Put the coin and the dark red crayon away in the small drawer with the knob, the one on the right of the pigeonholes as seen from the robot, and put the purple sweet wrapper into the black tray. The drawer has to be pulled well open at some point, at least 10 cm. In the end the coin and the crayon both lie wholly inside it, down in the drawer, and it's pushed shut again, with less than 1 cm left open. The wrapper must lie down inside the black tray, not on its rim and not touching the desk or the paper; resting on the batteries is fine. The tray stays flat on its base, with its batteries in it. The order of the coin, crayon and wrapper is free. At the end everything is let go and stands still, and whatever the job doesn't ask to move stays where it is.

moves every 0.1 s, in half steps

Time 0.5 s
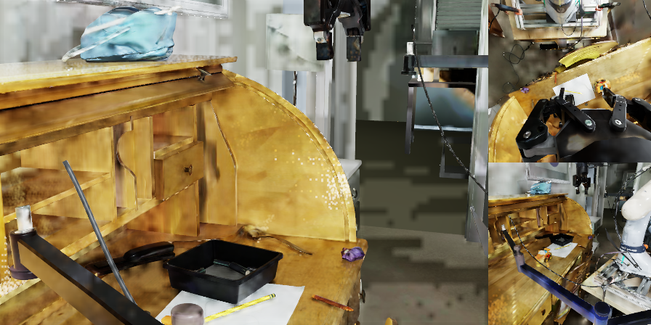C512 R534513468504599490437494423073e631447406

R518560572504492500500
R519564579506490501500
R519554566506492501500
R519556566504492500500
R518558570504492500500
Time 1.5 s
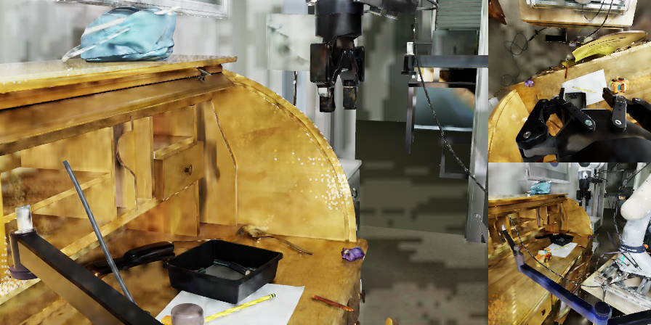C512 R538534490502600492443495418073e623444414

R521554567504492498500
R521556567504492498500
R521558569504490500500
R524564577506490501500
R523554565504492500500
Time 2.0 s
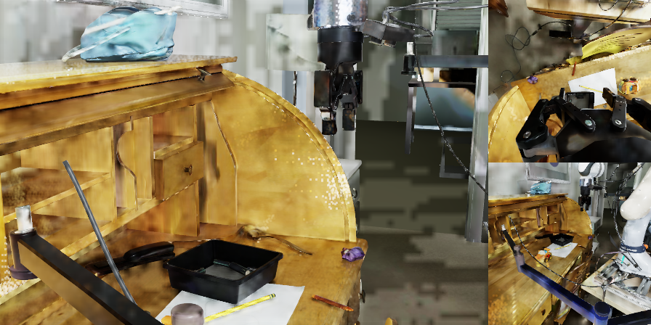C512 R541544501502600493446495416073e617442420

R525556567504492498500
R525558569504490498500
R526564577506490499500
R525554567504492498500
R527556567504492498500
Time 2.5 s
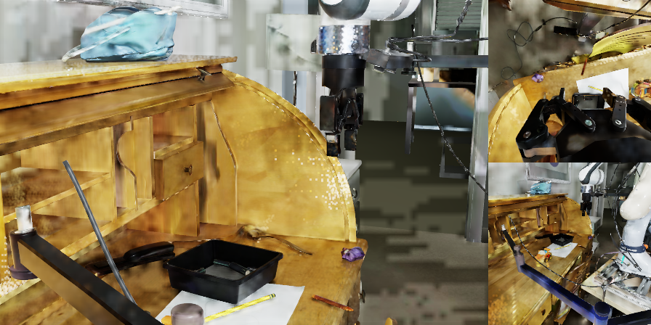C512 R544555511501600495449496414073e610442427

R526556571504490498500
R525558579504490500500
R523548569504492498500
R520550573504492500500
R520554575502492500500
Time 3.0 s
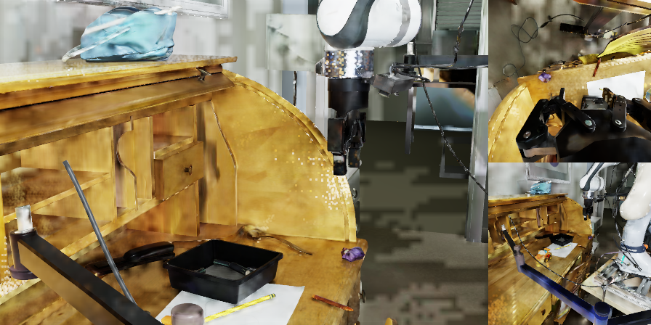C512 R548565520502600497453498412073e604442434

R521558581502490502500
R517550568502492502500
R516552570502494502500
R516556572502494502500
R517560578502492502500
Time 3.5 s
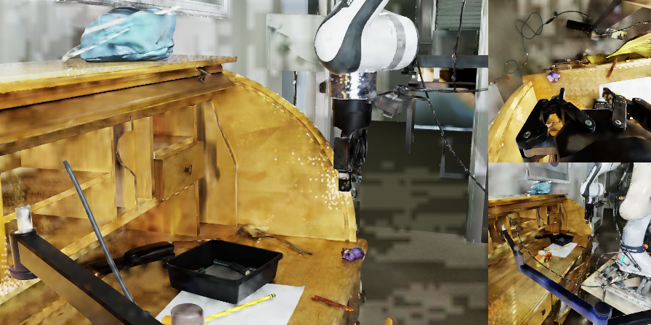C512 R552576532502600498457499410073e596445444

R516550570502494502500
R518554572502494502500
R518556576502492502500
R519560579502492502500
R518552570502494502500
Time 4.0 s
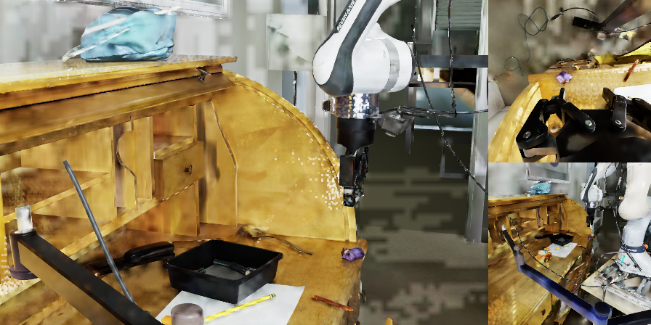C512 R556586543501600499461500408073e588450454

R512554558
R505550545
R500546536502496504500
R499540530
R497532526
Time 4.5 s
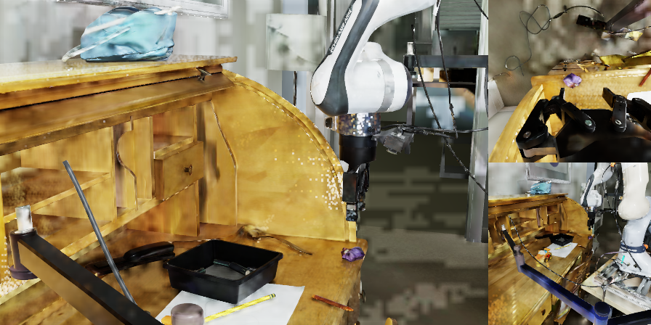C512 R558595548502600499462500407073e583455461

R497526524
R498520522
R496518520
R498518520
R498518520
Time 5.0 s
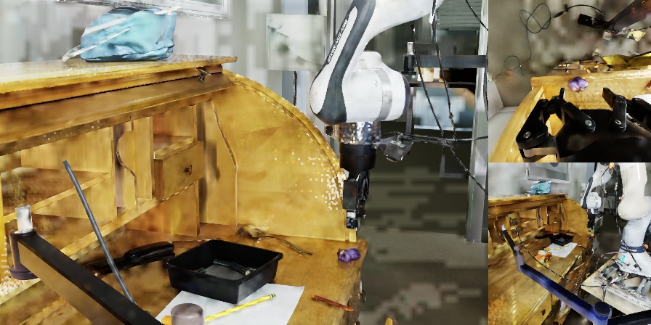C512 R559599550502600499463500407073e581457464

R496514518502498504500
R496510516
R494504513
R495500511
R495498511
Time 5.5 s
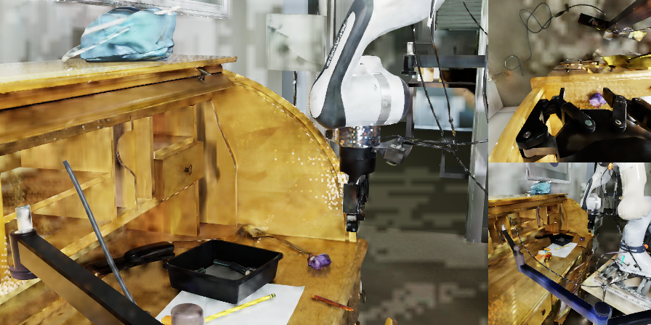C512 R559601551501600500463500407073e581458465

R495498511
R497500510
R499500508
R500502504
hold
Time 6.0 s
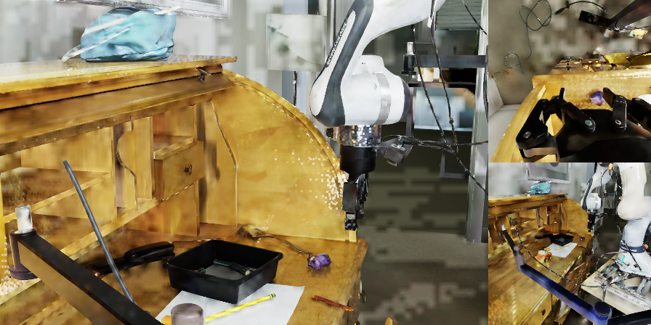C512 R558600552500600500463500407073e581458466

hold
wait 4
R473502485500504500500
R447506472500506500500
R445506472500508498500
R432510464500512498500
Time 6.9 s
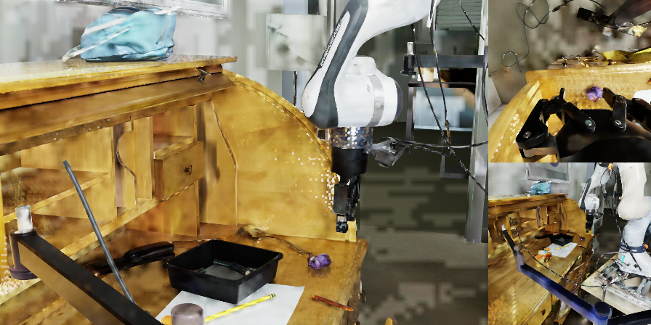C512 R552601550499600500463499407073e579459465

R426512460500514498500
R443510466500512498500
R451522468500512498500
R459534473500512498500
R474548481500510498500
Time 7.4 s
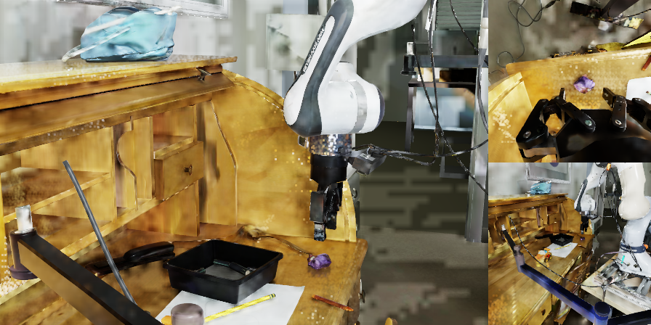C512 R542604544499600499458499409073e575460465

R483558488500508496500
R493560493500506496500
R496558500500506496500
R496548502
R496540502
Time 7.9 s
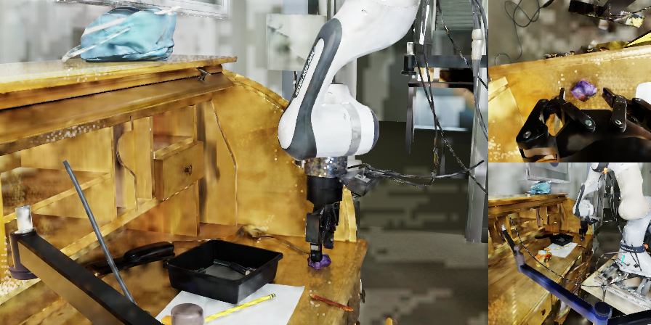C512 R541614543500600499457499410073e571465468

R496524502
R496512502
R498504502
R498498502
R498498502500504500460
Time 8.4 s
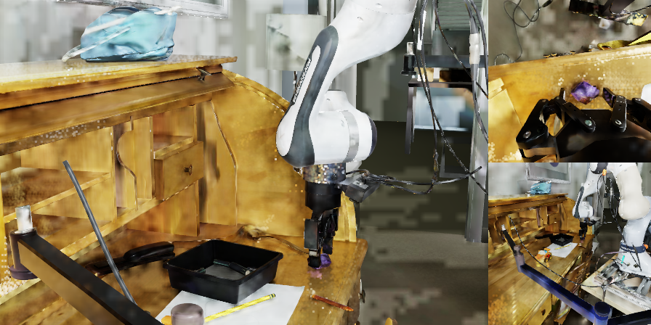C512 R540617543500600500456500410072e570467469

R500500500500502500460
R500500498500502500460
R500500498500500500460
R502500498500500500460
R502502496500500500460
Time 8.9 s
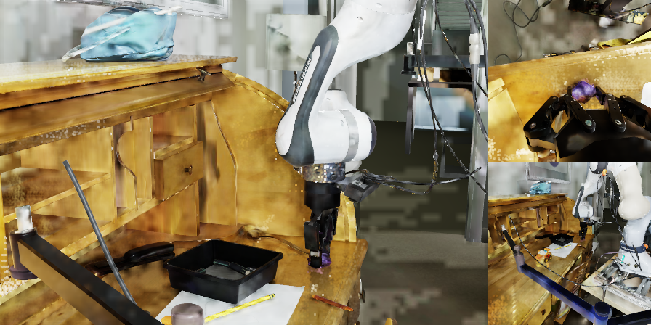C512 R540617543500600500455500410047e570467469

R502500496500500500460
R502500496500500500460
R502500496
R502500496
R502500496
R502500496
R502484496
R502468496
R502440496
R502414496
R505390494
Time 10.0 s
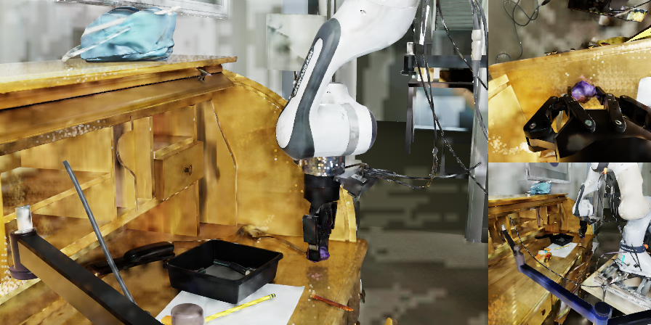C512 R539613544499600501455500411047e571465468

R509378491
R511404487
R512436485
R512466483499498494490
R514486485499498494490
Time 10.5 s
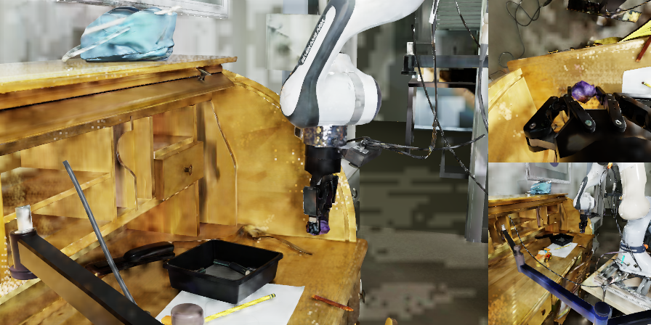C512 R539599544497600501455499411047e577458462

R511492489499498494490
R511490493499498494490
R507488495
R504488496
R500490498
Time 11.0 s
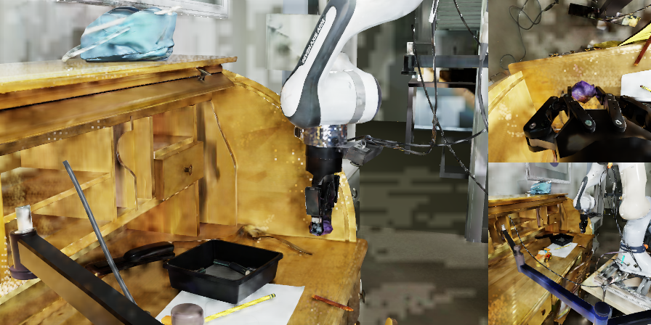C512 R540599543500600500455500411047e576457461

R500494500
hold
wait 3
R473502487500498502490
R447500472502494504490
R426498462502494504490
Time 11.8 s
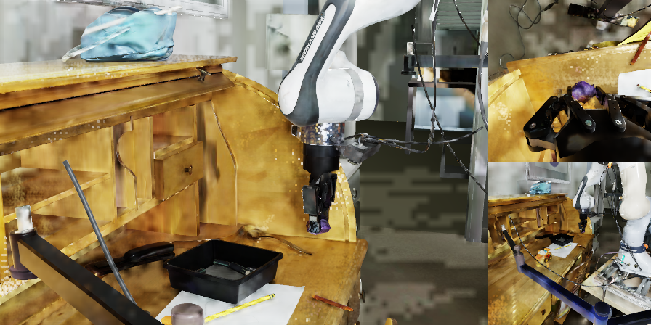C512 R537598541500600500457500410047e576457460

R411496454501492506490
R407494453503492506490
R410494458503492506490
R412494460505494507490
R410496462505494507490
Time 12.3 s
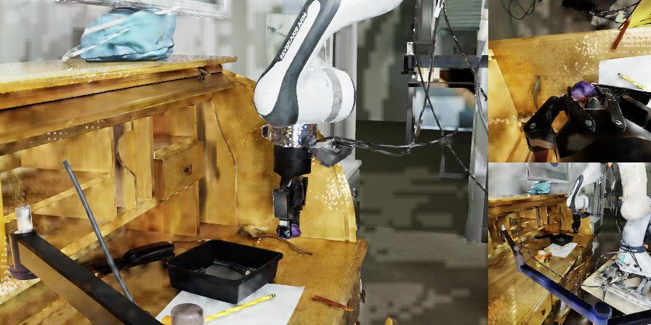C512 R521597531498600499461499408047e573456456

R411496466505494507490
R409498466505494509490
R405498467505494509490
R407500470505494509490
R407516472505494507490
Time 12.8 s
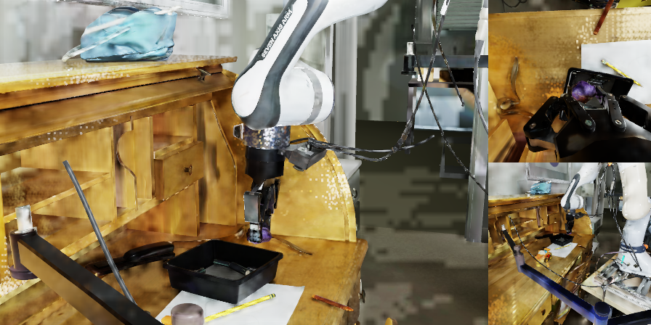C512 R506596522495600500465499406047e570457453

R408532476505494507490
R415544483505494507490
R436544495504496504490
R455552507
R466554514
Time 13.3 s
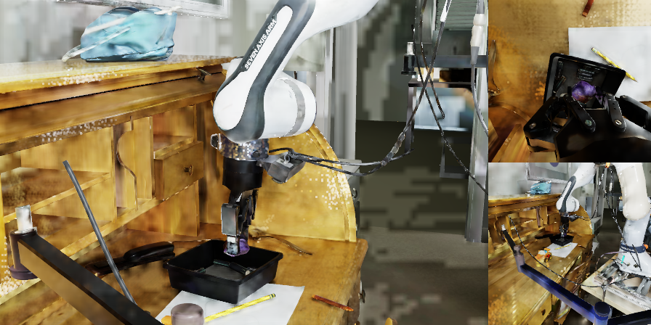C512 R497600516494600501469499405047e565460453

R472556519
R472554517
R472548515
R472542513501502506490
R472536513501502506490
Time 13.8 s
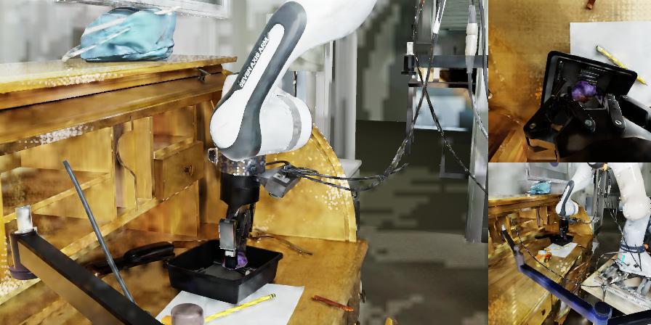C512 R496607517495600502470500405047e562463455

R474534513501502506490
R474534513501502506490
R477532511499504506490
R477528511499504506490
R477522511499504506490
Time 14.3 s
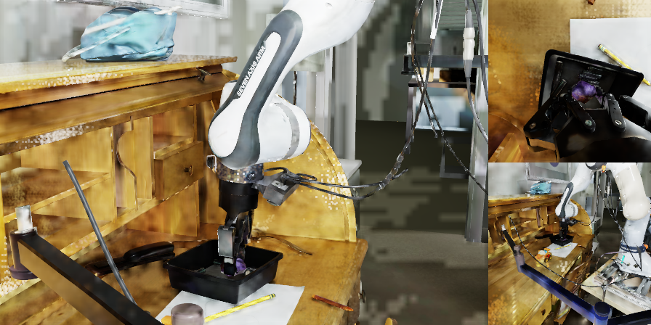C512 R496610517495600502470501405047e560465456

R479518512499504506490
R479516512499502506490
R479516512499502506490
R479516510499502506490
R483516510499502506490
